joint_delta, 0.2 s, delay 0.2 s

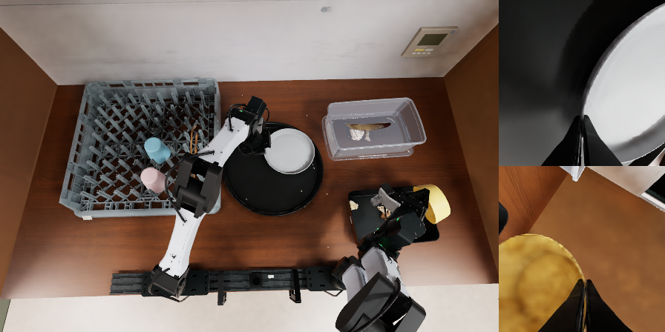R joints -43 62 4 54 8 -116, 220 -480 183, 64 -77 -7, 38 24 89, 4. L joints -27 142 118 -57 20 -30, 432 -39 33, -2 -38 -92, 1 -93 38, 4. Camera 34 29 919, 36 -1 -93, -3 -100 0

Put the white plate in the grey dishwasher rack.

R500500500500500500496 L507449482500494470496
